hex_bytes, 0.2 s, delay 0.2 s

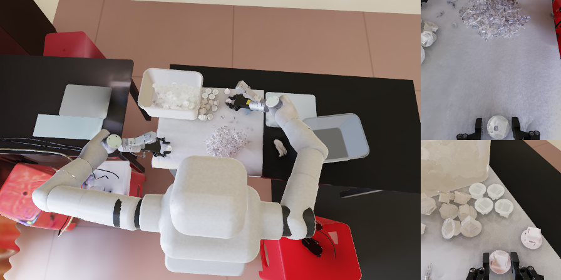R 118 1206 590, -73 57 38, 46 0 89, 28. L -188 1203 344, 81 57 11, 13 1 -99, 39. Camera 1219, 1 95 30, 100 -2 0

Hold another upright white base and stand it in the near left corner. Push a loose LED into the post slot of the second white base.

8707F6785800800800D3287D8097617F37FB8006CB
